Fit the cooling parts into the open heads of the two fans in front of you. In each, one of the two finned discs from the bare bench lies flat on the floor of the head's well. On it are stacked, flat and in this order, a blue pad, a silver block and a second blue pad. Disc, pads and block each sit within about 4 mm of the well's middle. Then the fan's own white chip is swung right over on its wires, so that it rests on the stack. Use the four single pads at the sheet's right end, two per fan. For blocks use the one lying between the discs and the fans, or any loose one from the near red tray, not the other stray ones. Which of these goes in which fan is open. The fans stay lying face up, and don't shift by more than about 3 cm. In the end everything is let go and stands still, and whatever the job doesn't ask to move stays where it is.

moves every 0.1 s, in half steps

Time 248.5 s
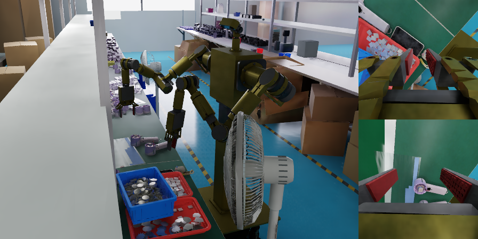C520 R416682762499600500587500550081e467628805 L489682645486599508565503576027e547645604

done
